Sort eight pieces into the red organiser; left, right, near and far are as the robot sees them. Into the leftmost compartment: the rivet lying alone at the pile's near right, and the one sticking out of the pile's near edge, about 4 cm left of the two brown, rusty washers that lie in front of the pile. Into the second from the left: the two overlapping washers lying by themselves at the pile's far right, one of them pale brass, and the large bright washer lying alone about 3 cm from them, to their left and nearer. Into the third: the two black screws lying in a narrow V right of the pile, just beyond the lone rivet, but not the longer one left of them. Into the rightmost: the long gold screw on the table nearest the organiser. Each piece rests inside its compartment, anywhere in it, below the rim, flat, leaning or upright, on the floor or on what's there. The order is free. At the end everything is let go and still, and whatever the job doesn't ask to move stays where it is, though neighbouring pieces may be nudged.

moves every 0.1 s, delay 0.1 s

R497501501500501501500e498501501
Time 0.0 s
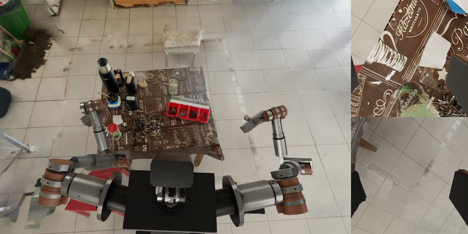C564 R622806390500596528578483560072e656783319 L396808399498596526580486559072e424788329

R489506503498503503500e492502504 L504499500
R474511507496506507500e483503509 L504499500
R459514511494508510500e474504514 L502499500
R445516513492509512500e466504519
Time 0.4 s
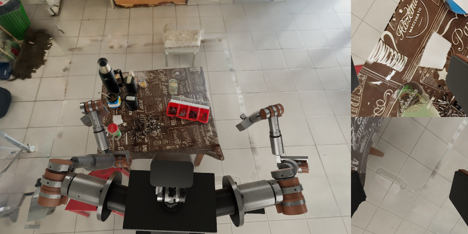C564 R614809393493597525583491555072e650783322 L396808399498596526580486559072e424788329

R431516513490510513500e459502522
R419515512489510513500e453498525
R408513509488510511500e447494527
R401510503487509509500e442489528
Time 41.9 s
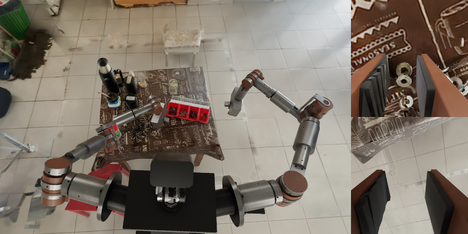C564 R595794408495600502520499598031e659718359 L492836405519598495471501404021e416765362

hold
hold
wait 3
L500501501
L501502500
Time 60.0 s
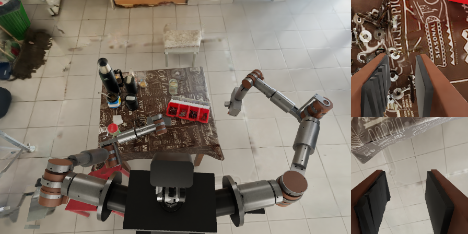C564 R595794408495600502520499598031e659718359 L487830403501594533600500497020e418781346

L498501502500512500500
L496500503500513500500
L496500503500512500500
L497501502500508500500
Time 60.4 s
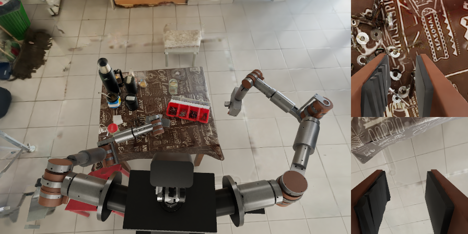C564 R595794408495600502520499598031e659718359 L486830402506595532598500481020e414781347

L497501502500507500500e497503497
L498500502500509500500e497503496
L498500502500508500500
L499501501500504500500
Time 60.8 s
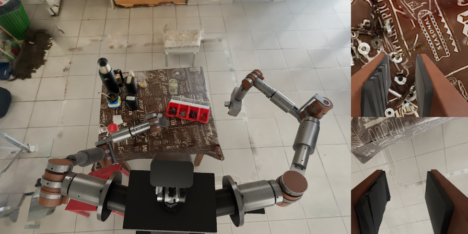C564 R595794408495600502520499598031e659718359 L486830404510594531595500469020e412781347

L499503500
L500503500
L500502500
L500502500e505504494
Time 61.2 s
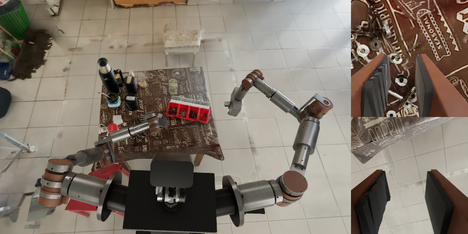C564 R595794408495600502520499598031e659718359 L486830404511594531594500466020e411782347

L500503500e505504494
L500503499
L500502500
L500503500
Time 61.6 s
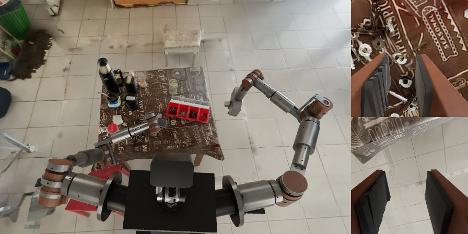C564 R595794408495600502520499598031e659718359 L485832404510594531594500467020e411783346

L500503500
L500502500
hold
hold
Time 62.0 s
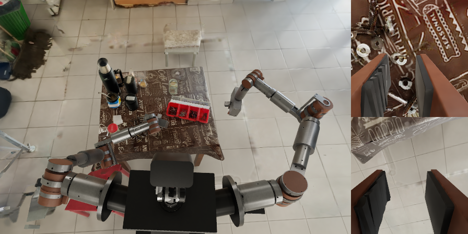C564 R595794408495600502520499598031e659718359 L485832404510594531594501467020e410783346

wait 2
L499501500500507500500
L498501500500514500500
L497501500500515501500
L497501500500515501500
L498501500500515500500
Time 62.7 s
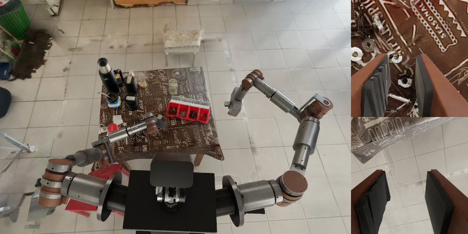C564 R595794408495600502520499598031e659718359 L485833403516595528586501449020e407782347

L497501500500515500500e490500501
L498501501500508500500e497503497
L499502501
L500502500
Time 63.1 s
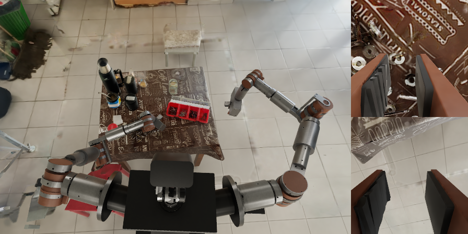C564 R595794408495600502520499598031e659718359 L484833404520595525577501436020e403781348

L500502500
L500503500
L500503500
L500502500
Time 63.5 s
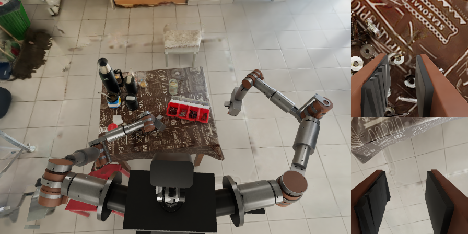C564 R595794408495600502520499598031e659718359 L484834404520595525577501436020e403782348

L500502500
Le503504495
L501501499e504504495
L502501498
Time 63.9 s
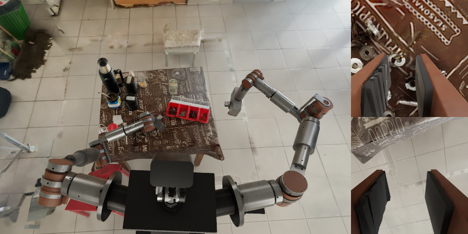C564 R595794408495600502520499598031e659718359 L484835404521594526577501436020e404782347

L502500499
L502500499
L502500499
L502500499
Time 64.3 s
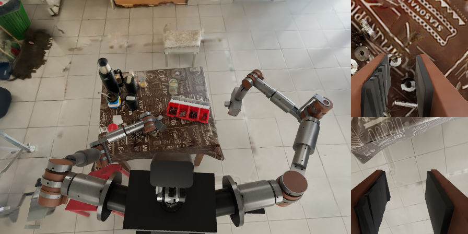C564 R595794408495600502520499598031e659718359 L485835404521594526577501436020e405783347

L502499499
L502500499
L502500499
L502500499
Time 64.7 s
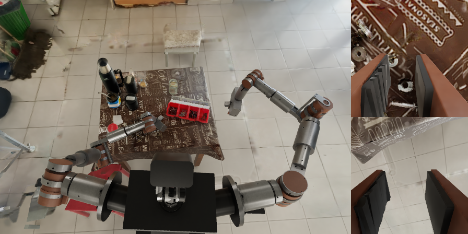C564 R595794408495600502520499598031e659718359 L486835403521594526577501436020e405783346

L503499499
L503500499
L502500499
L502500499
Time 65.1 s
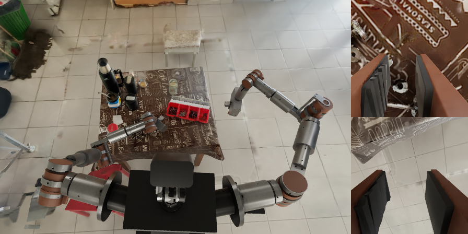C564 R595794408495600502520499598031e659718359 L487835403521594526577501436020e406783346

L502500499
L502500499
L501499500500498500500e506503495
L500498501500496500500e507504494
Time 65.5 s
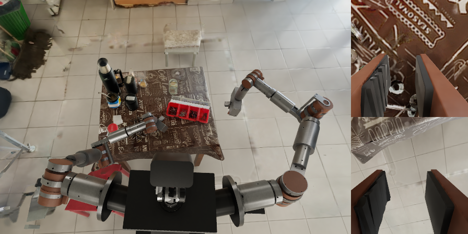C564 R595794408495600502520499598031e659718359 L488835403520594526577501436020e407783346

L500498500500495500500
L499498501500494500500
L499498501500494500500
L500498501500495500500
